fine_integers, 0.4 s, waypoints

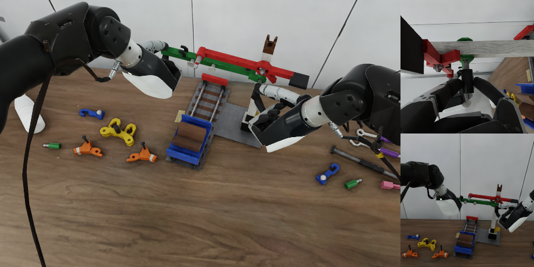R 557 -115 225, 67 74 -6, -6 -3 -100, 14, tips -7 139 176, -5 173 171, -12 129 110, -34 125 105, -51 127 109. L 649 90 227, 98 -14 -16, -16 0 -99, 12, tips 50 142 167, 47 175 162, 41 132 105, 62 128 97, 78 128 96. Camera 170 -50 759, 46 6 -88, 12 -99 -1
55698,-11495,22541,-15389,6187,-5427,1410,-725,13882,17569,-460,17320,17070,-1225,12901,11033,-3407,12509,10500,-5077,12690,10887,64880,9006,22682,-12726,14295,-12436,1244,4993,14224,16693,4687,17522,16203,4074,13184,10531,6221,12832,9713,7780,12785,9576

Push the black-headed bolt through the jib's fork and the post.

56270,-11549,22564,-15374,6257,-5476,0,-734,13814,17594,-457,17305,17064,-1225,12901,11033,-3407,12509,10500,-5077,12690,10887,65003,9213,22792,-12695,14351,-12428,0,5000,14200,16701,4660,17433,16178,4074,13184,10531,6221,12832,9712,7780,12785,9576
